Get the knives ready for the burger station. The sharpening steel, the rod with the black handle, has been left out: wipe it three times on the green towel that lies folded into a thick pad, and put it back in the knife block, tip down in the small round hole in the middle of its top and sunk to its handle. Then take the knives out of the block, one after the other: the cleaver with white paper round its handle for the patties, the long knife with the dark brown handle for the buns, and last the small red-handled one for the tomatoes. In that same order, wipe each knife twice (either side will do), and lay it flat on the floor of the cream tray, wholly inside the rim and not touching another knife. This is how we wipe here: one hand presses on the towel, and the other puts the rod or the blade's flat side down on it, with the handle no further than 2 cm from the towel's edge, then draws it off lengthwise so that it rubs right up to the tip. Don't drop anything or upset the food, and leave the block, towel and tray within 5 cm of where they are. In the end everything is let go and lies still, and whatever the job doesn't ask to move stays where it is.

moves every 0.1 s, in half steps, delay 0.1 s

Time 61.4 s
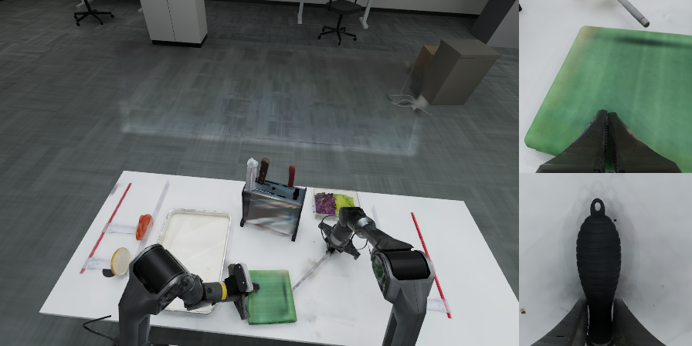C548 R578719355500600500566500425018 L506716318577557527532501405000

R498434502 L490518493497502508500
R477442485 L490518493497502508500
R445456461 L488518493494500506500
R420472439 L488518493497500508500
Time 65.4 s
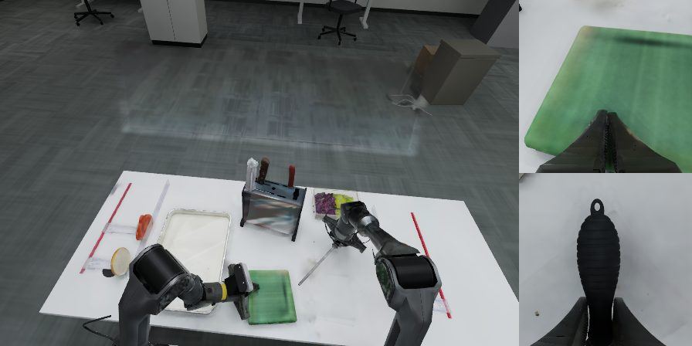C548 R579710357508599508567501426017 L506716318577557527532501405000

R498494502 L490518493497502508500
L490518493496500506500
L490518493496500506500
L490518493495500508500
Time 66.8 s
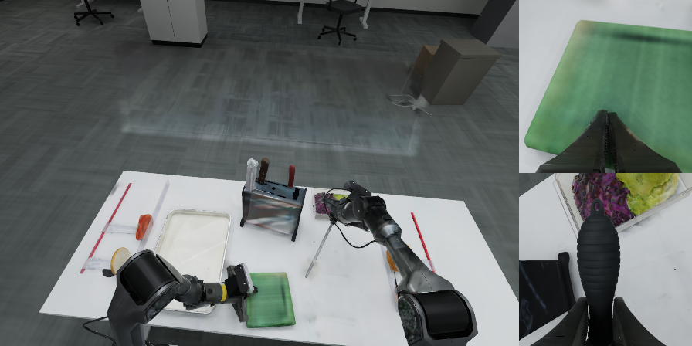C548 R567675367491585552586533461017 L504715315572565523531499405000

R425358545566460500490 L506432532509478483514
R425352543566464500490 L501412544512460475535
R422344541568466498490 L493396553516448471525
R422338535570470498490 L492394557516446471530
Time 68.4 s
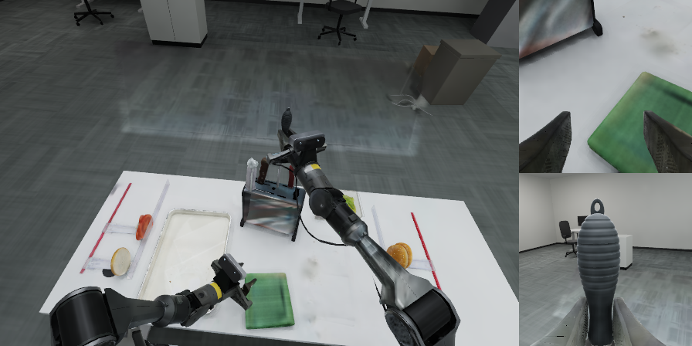C548 R519609386463489592593504537017 L499695324564552557567500426054

R494510502508504501490 L506488508
R494498500506502502490 L502496504
R496494500506502500490
R496496500
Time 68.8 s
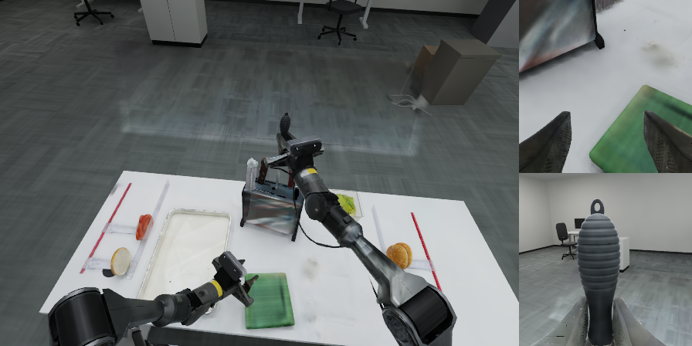C548 R519611387464488593593503536017 L500693325565549559567500426054

R496496500506502502490
R496498502
hold
R498504502
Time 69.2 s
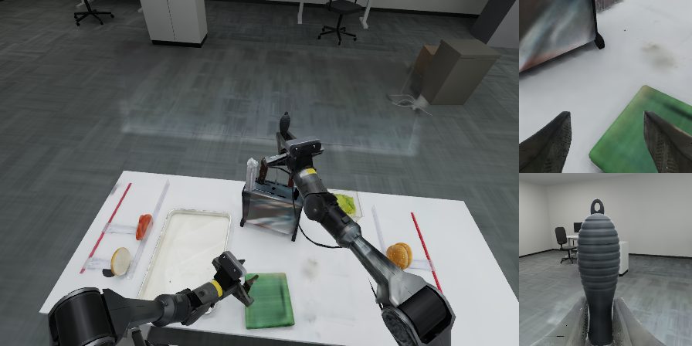C548 R519610387465486593593503536017 L500693325565549559567499426054

hold
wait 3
R498502496
R496504494
R496502494
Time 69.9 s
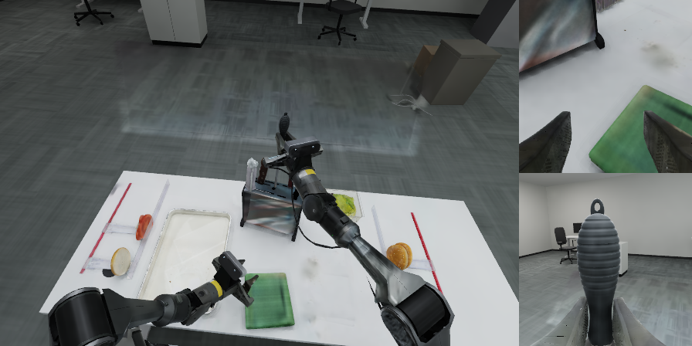C548 R519611387465486593593503536017 L500693325565549559567499426054

R498498496
R502496498
R504494498
R504496498
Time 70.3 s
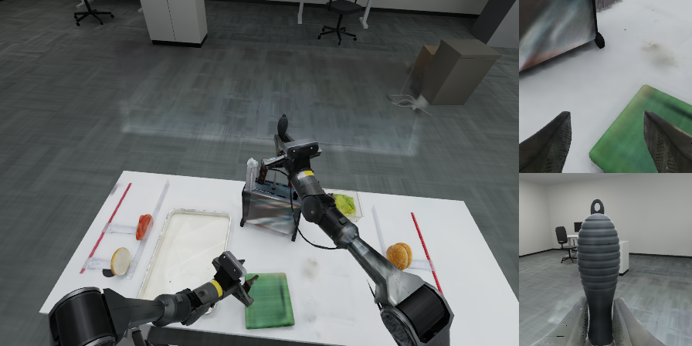C548 R518612386465486593593503536017 L500693325565549559567499426054

R502496498
R502496498
R502494498
R502494498
R502496498
R502496498
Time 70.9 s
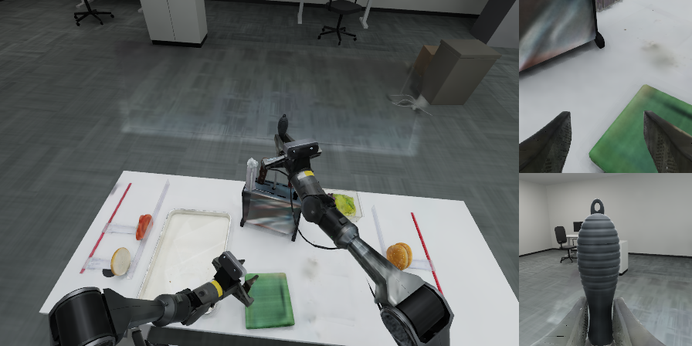C548 R518612386465486593593503536017 L500693325565549559567499426054

R500496498
R500496498
R500498504
R501500510
R501504508
R498506506
R499514508
R499520508
R499528508
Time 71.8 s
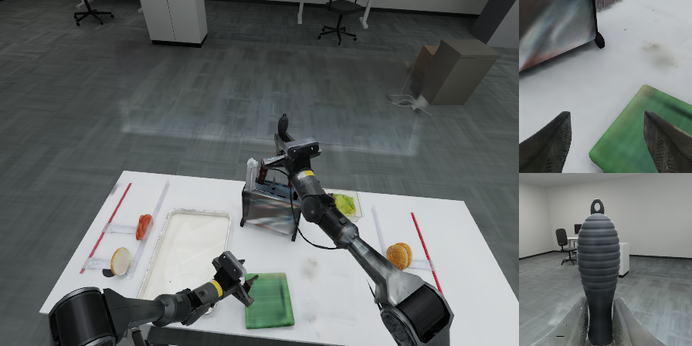C548 R518611386465485592593504536017 L500693325565549559567499426054

R499532508
R499528508
R499522508
R499518508
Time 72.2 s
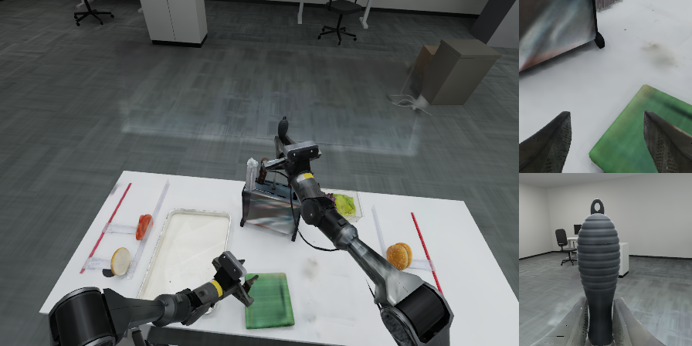C548 R518613386465485592593504536017 L500693325565549559567499426054

R499516508
R499516508
R499512508
R500510506
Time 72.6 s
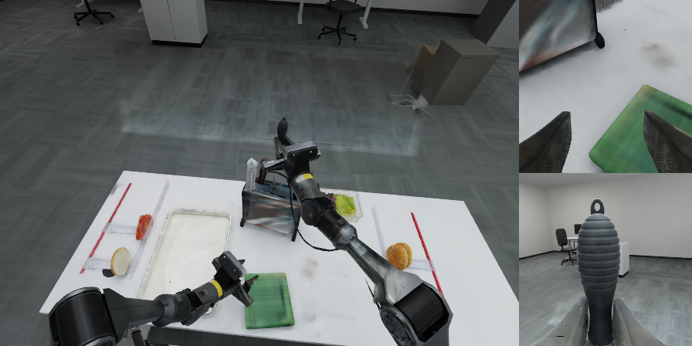C548 R518614386465485592593504536017 L500693325565549559567499426054

R500508506
hold
hold
hold
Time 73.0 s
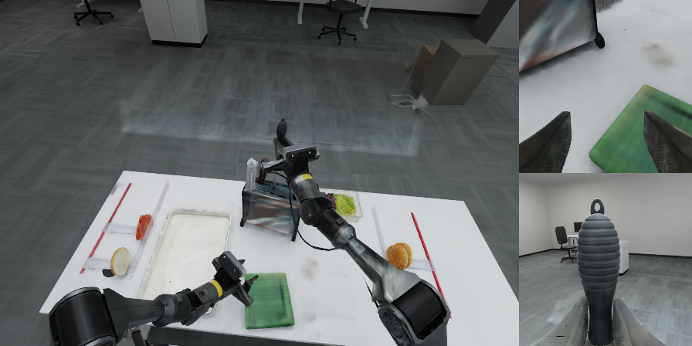C548 R518616387465486593593503536017 L500693325565549559567499426054

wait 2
R498522500
R494546500498502500490
R496572502498514500490
R496588504498524500490
R498592502500536502490
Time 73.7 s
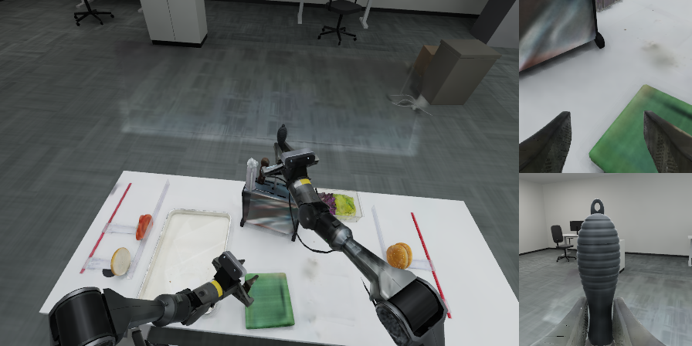C548 R518623388468486594595503532017 L500693325565549559567499426054

R502590502500544502490
R506590500500548502490
R508592498498548502490
R506598498498538502490
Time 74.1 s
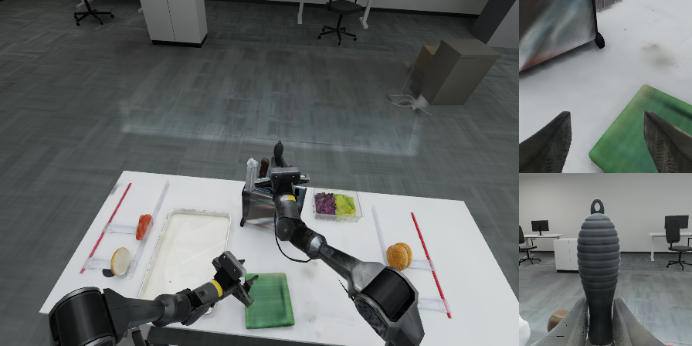C548 R518638388490486599599504510017 L500693325565549559567499426054

R504598498498526502490
R500586498500514500490
R500576498502506502490
R500560496
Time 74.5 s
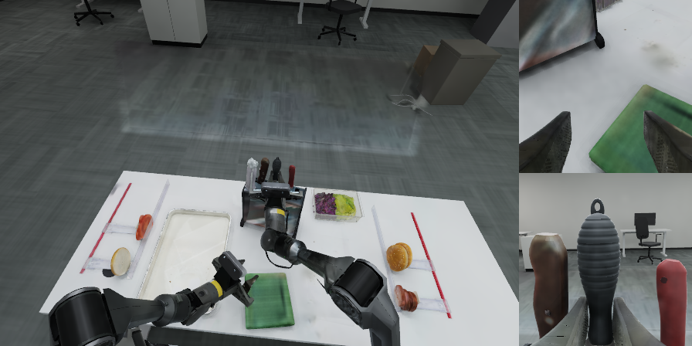C548 R519654388504487599600503496017 L500693325565549559567499426054

R496548494
R496526494
R494510494
R494504494500498498514
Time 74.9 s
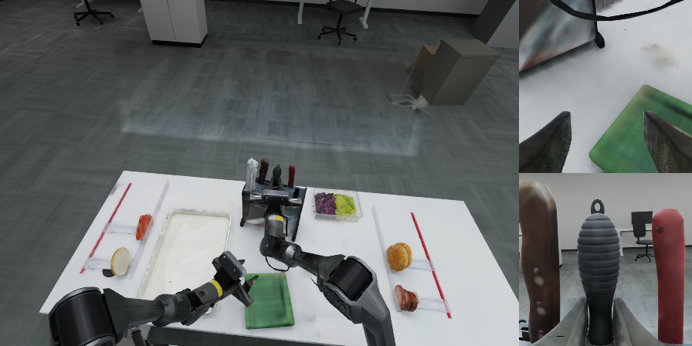C548 R519661388506487599600505495017 L500693325565549559567499426054

R494504494500498498514
R494504494500498498512
R494506496
R494508496
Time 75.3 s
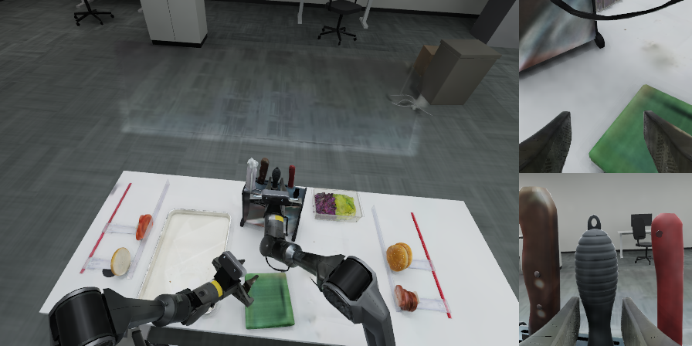C548 R519660388506485599600504495030 L500693325565549559567499426054

R496508496
R496506498
R498504498
R498504500
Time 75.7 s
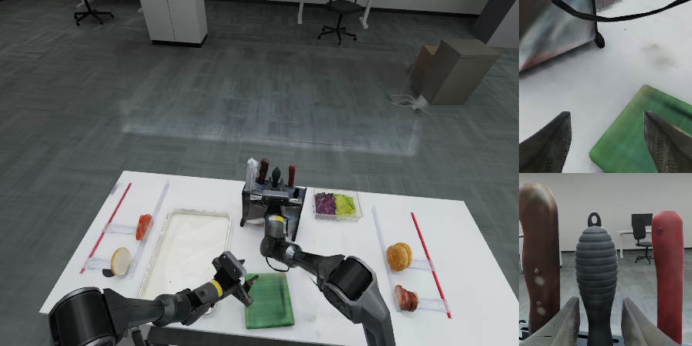C548 R519661388505486599600504495030 L500693325565549559567499426054

R498504500
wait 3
R496502474494496498500 L499488518504494498500
R495500450488492499500 L496478534510488495500
R512494429486484495500 L492454569517478491500
R533484424486478493500 L490436595525470486500
R559490420487466487492 L487424613529464482500
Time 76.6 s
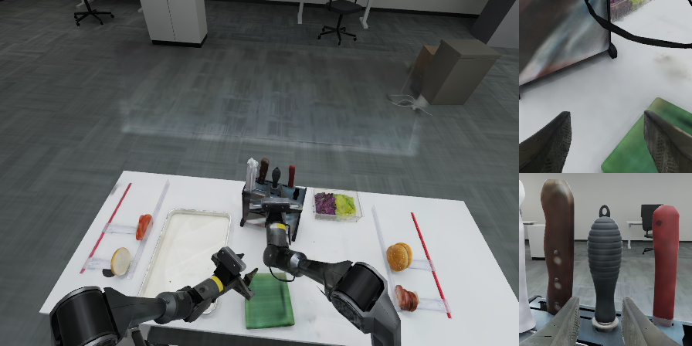C548 R519662379498493600600500502030 L499689331561544566573501431054

R573500419489454481492 L483418619533460482500
R556528410487444477490 L481416619533458482500
R530550398482438475494 L479414620533458482500
R495572394478436473491 L477418616531460484500
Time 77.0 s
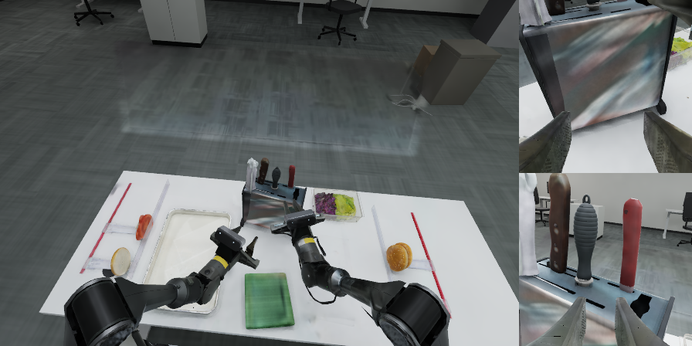C548 R530665362468505595594491532018 L497675352547523585587503452054

R477586395476436471493 L477420612531460484500
R472598404472438472493 L481436587525468488500
R474604409470442472500 L486450565519476491500
R483610415466444472491 L490470537510486495500
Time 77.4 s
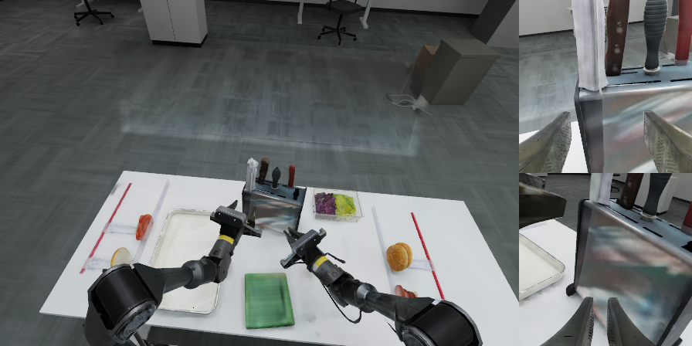C548 R527679347442524578577486562008 L494666367532508594595502468054

R491614416464446470494 L495484518504494498500
R499618418460448470500 L496494506
R503616416456450471500 L498496502
R504590432462462476500
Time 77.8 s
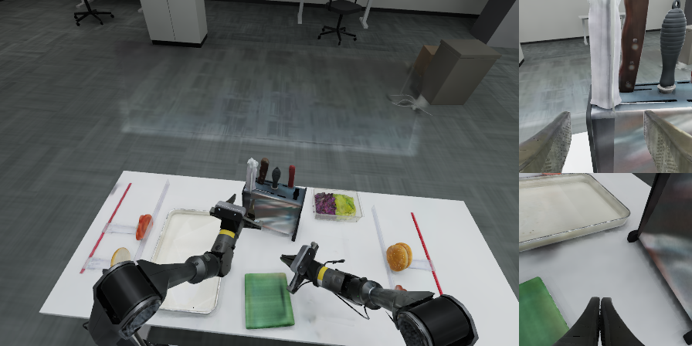C548 R524697332427548549552491585000 L493663370528505596596501471054

R503564450473470482500
R503532480485484491500
R504512500494494496500
R505502510
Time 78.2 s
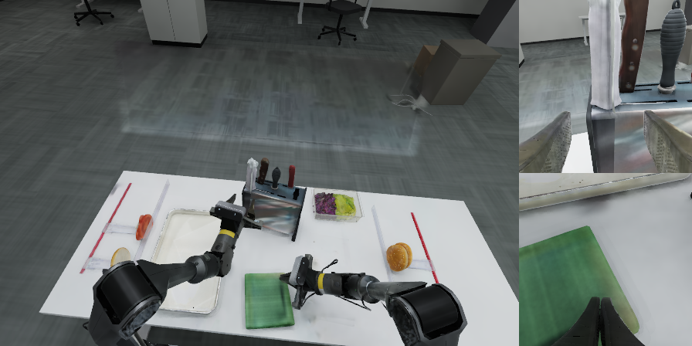C548 R524707322426561527535501594000 L493663370528504596596501471054

R503500514
R503498514
R503498514
R503500512
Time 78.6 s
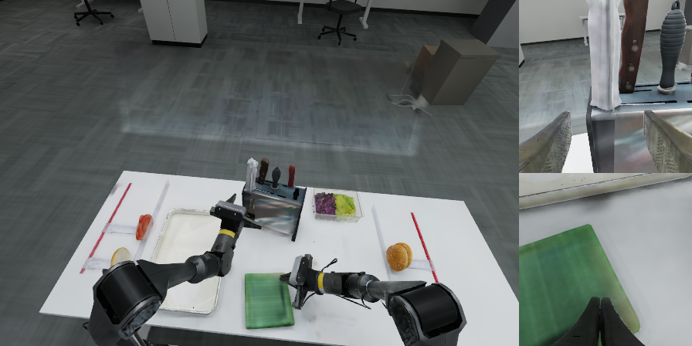C548 R524707323426561528535501594000 L493663370528504596596501471054

R502500508
hold
hold
hold
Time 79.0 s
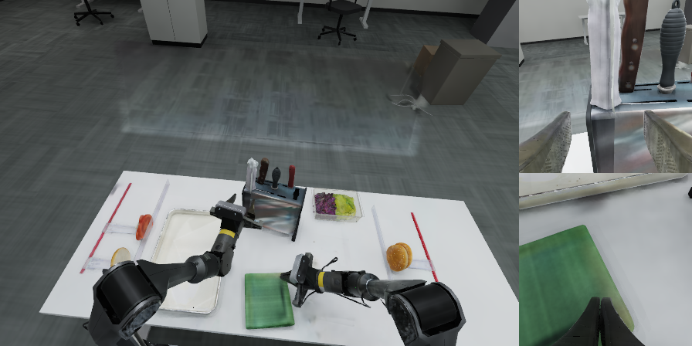C548 R525707324426561528536501593000 L494663370528505596596501471054

hold
L507498522
L513498541
L520500567
L525506579500500504500
L527510574
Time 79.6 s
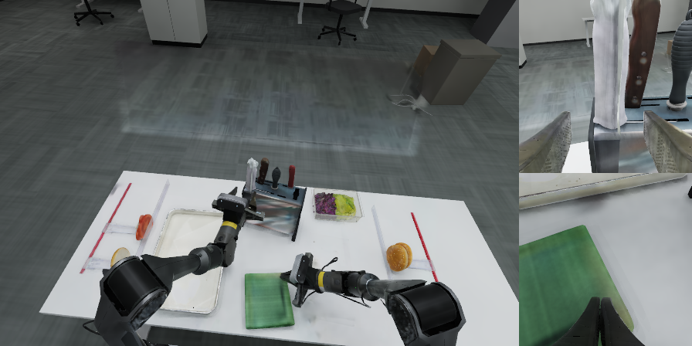C548 R525707324426561528536501593000 L495661380527503596596500473054

L524510565
L518510539498502504486
L511512517498502504486
L506512504498502504460
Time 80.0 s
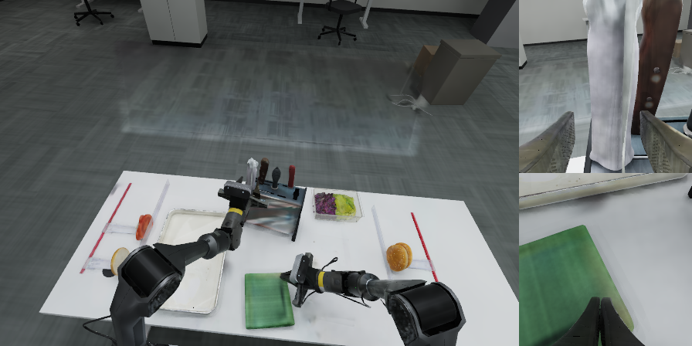C548 R525707324426561528536501593000 L498661387526504596596500473046

L504512502500502502460
L504510502500502502473
L504510502500502502474
L502510502500502502474
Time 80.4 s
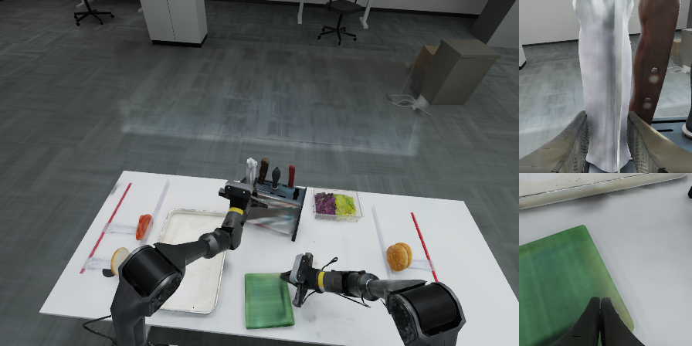C548 R525707324426561528536501593000 L498661388527504596596501473027

L502510500498502502474
L502508500
L502510500
L502508500
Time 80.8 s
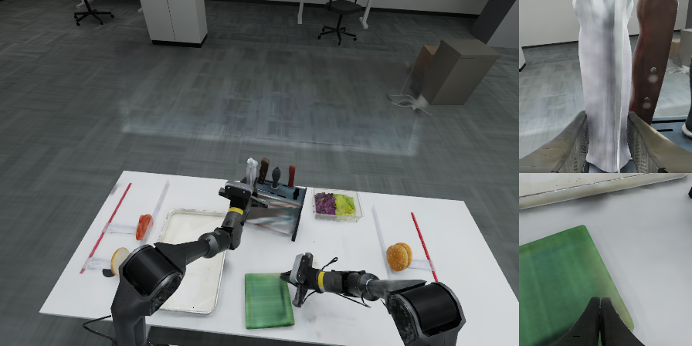C548 R525707324426561528536501593000 L498661388528503596596502472027

L502508500
L500508500
L500508500
L502508500
L502506500
L500506500
L500506498
L500506500
L500506500
L500506500
L500504500
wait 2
L502486498502498500490
L502470498
L504442496504500498490
L503414492508500498490
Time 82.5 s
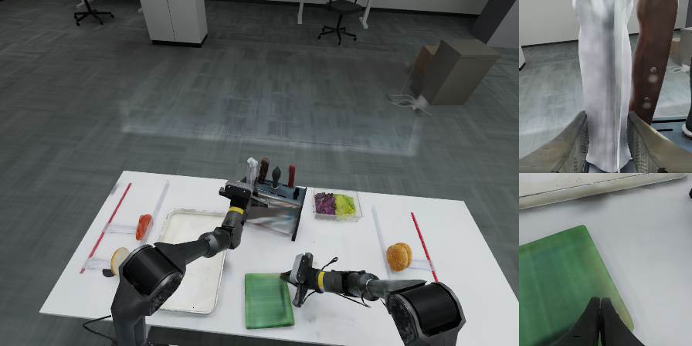C548 R525707324426561528536501593000 L499661388528505596596502472027

L505384490510500495490
L503354488514498493490
L503324488519498491490
L501300486523496487490
